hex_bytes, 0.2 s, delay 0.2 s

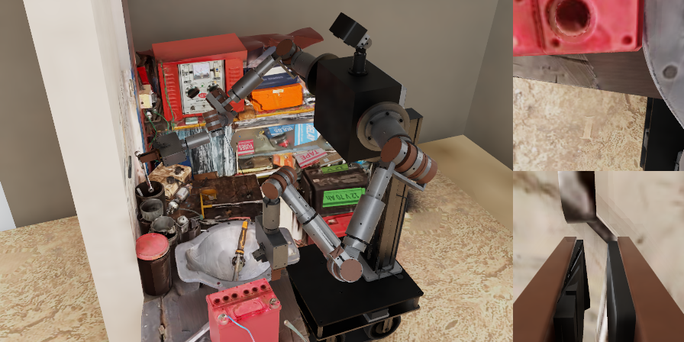R -412 1028 1585, -93 17 -33, -34 -1 94, 7. L 42 1099 1103, 1 100 -1, -34 1 94, 72. Camera 1358, 0 56 83, 100 0 0

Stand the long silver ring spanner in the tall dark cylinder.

76B7F28277EB7EC804FFF800800800800800800000
